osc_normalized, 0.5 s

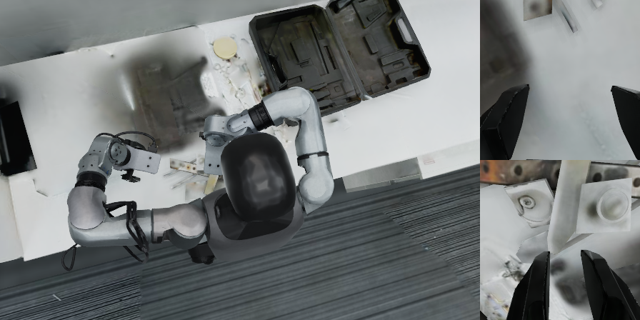R 172 18 92, -13 -10 -99, 34 93 -14, 23. L 168 232 76, -14 -30 -94, -91 41 1, 66. Camera 0 133 1023, 14 -17 -97, -20 -97 14

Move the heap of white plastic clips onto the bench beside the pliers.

[-0.056, 0.139, -0.011, -0.007, 0.007, 0.053, 0.45, 0.000, 0.000, 0.000, 0.000, 0.000, 0.000, -0.61]
